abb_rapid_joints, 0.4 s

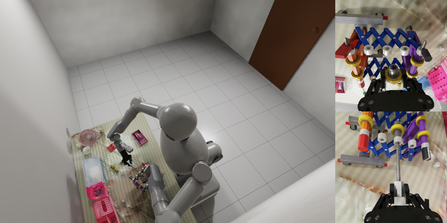R joints 61 55 -100 -68 25 -44 51, 356 -205 147, -15 75 -65, 86 43 29, 18. L joints -85 21 115 -114 58 -39 -46, 279 -17 191, 14 -22 -97, 86 51 1, 29. Camera 327 463 1615, -26 -56 -79, -90 43 0
T_ROB_R: MoveAbsJ [60.6,54.8,-100.2,-68.3,24.6,-44.0,51.4], vmax, fine, tool0;
T_ROB_R: g_MoveTo 17.7;
T_ROB_L: MoveAbsJ [-85.2,20.8,115.2,-114.1,57.6,-38.6,-46.5], vmax, fine, tool0;
T_ROB_L: g_MoveTo 29.3;

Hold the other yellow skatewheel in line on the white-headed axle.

T_ROB_R: g_MoveTo 11.5;
T_ROB_L: MoveAbsJ [-84.0,18.6,115.1,-112.9,58.5,-39.8,-45.9], vmax, fine, tool0;
T_ROB_L: g_MoveTo 0.0;
